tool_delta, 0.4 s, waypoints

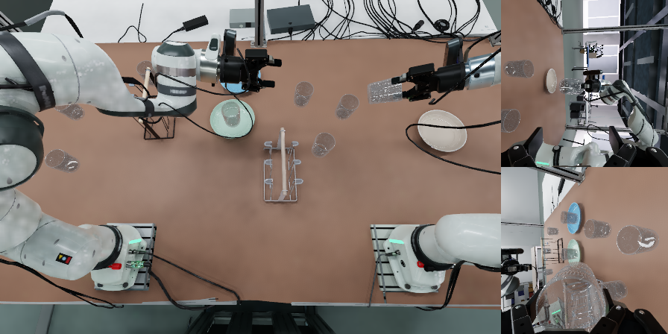R 450 650 486, -85 51 15, 51 86 -7, 80. L 70 572 486, 99 13 -3, 13 -99 -1, 89. Camera 936, -2 95 32, 100 2 0

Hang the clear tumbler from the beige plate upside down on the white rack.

R494459540521494500460 L511499545492502499500
